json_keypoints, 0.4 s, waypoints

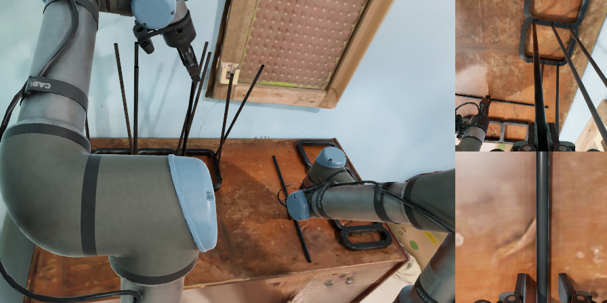R 451 -356 13, 0 0 -100, 4 100 0, 35. L 620 37 447, 6 -42 -91, 99 14 0, 12. Camera -110 198 920, 67 -28 -69, -20 -96 20
{"right": {"points": [451.3, -356.5, 133.5, 450.2, -383.4, 13.4, 452.5, -328.7, 13.6]}, "left": {"points": [613.7, 87.6, 555.6, 636.2, 39.7, 446.8, 604.8, 35.2, 446.9]}}

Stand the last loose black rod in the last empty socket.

{"right": {"points": [451.3, -356.5, 133.5, 450.9, -366.2, 13.4, 451.8, -345.9, 13.5]}, "left": {"points": [613.0, 88.6, 556.0, 630.2, 39.8, 447.3, 610.4, 37.0, 447.3]}}
